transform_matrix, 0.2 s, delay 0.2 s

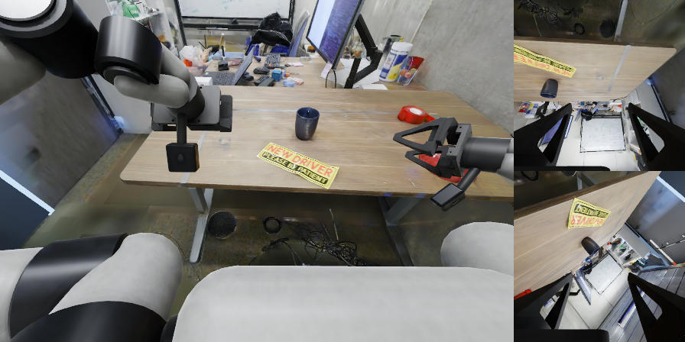R 391 -263 207, 71 56 -43, -17 73 66, 89. L 403 171 247, 56 2 -83, -2 100 2, 89. Camera 64 58 472, 69 0 -72, 0 -100 1
right matrix: -0.687 -0.173 0.706 0.391 0.394 0.728 0.561 -0.263 -0.611 0.664 -0.432 0.207; gripper: 0.089
left matrix: -0.829 -0.017 0.559 0.403 -0.003 1.000 0.025 0.171 -0.559 0.019 -0.829 0.247; gripper: 0.089

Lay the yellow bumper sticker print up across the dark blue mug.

right matrix: -0.788 0.030 0.615 0.466 0.516 0.578 0.632 -0.201 -0.337 0.815 -0.471 0.141
